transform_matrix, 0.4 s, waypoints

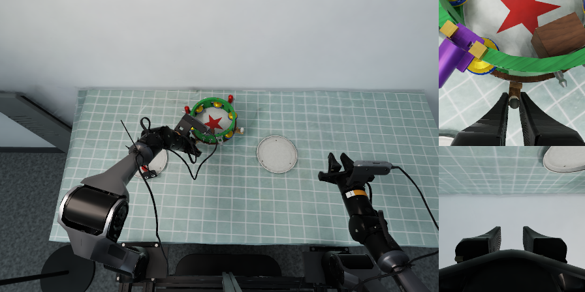R 293 -295 171, 92 0 -39, 0 100 0, 29. L 374 156 74, 34 -27 -90, -60 -80 1, 12. Camera 36 50 851, 39 1 -92, 2 -100 0
right matrix: -0.389 -0.004 0.921 0.293 0.000 1.000 0.004 -0.295 -0.921 0.002 -0.389 0.171; gripper: 0.029
left matrix: 0.720 -0.603 0.344 0.374 -0.539 -0.798 -0.270 0.156 0.437 0.009 -0.900 0.074; gripper: 0.012

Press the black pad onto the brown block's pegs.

right matrix: -0.389 -0.004 0.921 0.293 -0.001 1.000 0.005 -0.295 -0.921 0.001 -0.389 0.171; gripper: 0.030
left matrix: 0.719 -0.609 0.335 0.373 -0.550 -0.793 -0.262 0.158 0.425 0.004 -0.905 0.097; gripper: 0.019
